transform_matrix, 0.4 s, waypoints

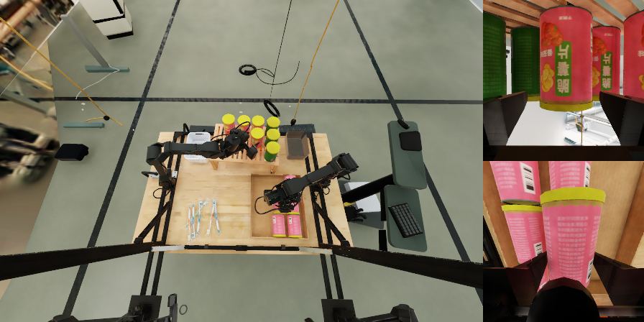R -108 -204 100, 0 0 -100, 2 100 0, 68. L 174 -51 267, 61 -71 -34, 76 65 0, 79. Camera -287 -8 1014, 40 2 -91, 1 -100 -1
right matrix: -1.000 0.017 0.002 -0.108 0.017 1.000 -0.003 -0.204 -0.002 -0.003 -1.000 0.100; gripper: 0.068
left matrix: -0.222 0.762 0.608 0.174 0.264 0.648 -0.715 -0.051 -0.939 0.002 -0.345 0.267; gripper: 0.079

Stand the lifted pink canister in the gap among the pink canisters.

right matrix: -0.994 0.097 -0.052 -0.112 0.094 0.993 0.067 -0.204 0.058 0.061 -0.996 0.128; gripper: 0.058
left matrix: -0.055 0.839 0.542 0.154 0.274 0.535 -0.799 -0.049 -0.960 0.104 -0.260 0.280; gripper: 0.080
